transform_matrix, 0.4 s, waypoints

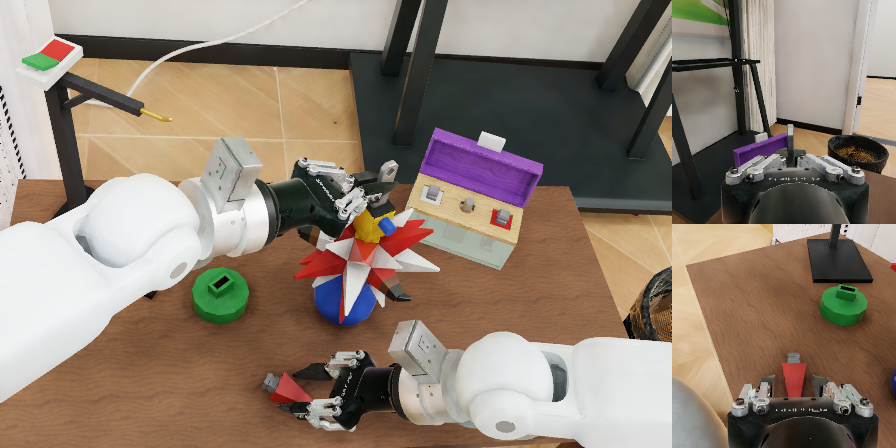R 365 70 292, 34 62 -71, 88 -48 0, 44. L 502 -28 533, 41 -88 -24, -91 -43 2, 7. Camera 3 199 1130, 58 -21 -79, -13 -98 16
right matrix: 0.342 0.875 0.342 0.365 0.621 -0.483 0.617 0.070 0.705 0.002 -0.709 0.292; gripper: 0.044
left matrix: 0.115 -0.905 0.409 0.502 -0.207 -0.425 -0.881 -0.028 0.971 0.016 -0.237 0.533; gripper: 0.007

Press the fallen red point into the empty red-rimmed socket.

right matrix: 0.339 0.877 0.340 0.365 0.624 -0.480 0.617 0.072 0.704 0.003 -0.710 0.290; gripper: 0.039
left matrix: 0.127 -0.905 0.406 0.500 -0.217 -0.424 -0.879 -0.028 0.968 0.024 -0.250 0.527; gripper: 0.000
